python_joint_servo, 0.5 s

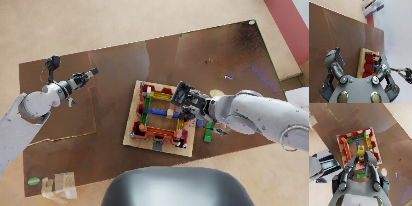R joints 52 -57 -65 -116 14 -11 2, 412 -64 245, 27 65 -72, 92 -38 0, 18. L joints -128 28 136 -88 -26 3 -22, 542 290 171, 70 -50 -51, 4 -69 73, 107. Camera 190 16 1005, 28 1 -96, 4 -100 0
right.servo_j([0.915, -1.003, -1.131, -2.017, 0.247, -0.184, 0.035])
right.gripper.move(0.018)
left.servo_j([-2.227, 0.496, 2.375, -1.533, -0.458, 0.045, -0.391])
left.gripper.move(0.107)

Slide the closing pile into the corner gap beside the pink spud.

right.servo_j([1.021, -0.868, -1.224, -2.177, 0.094, -0.228, 0.029])
right.gripper.move(0.000)
left.gripper.move(0.108)
